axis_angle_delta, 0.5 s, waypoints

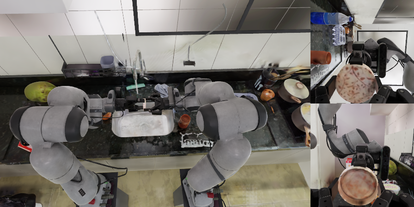R 400 -2 277, 0 100 0, 100 0 0, 70. L 403 2 275, 0 -100 -1, 0 -1 100, 71. Camera -146 -29 1158, 53 -4 -85, -5 -100 1

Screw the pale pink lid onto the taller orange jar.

right position: 0.0 0.1 0.0; rotation: 0.32 0.86 0.40 0.1; gripper: 8.8
left position: -0.1 0.0 0.0; rotation: -0.63 0.77 0.07 0.6; gripper: 3.1
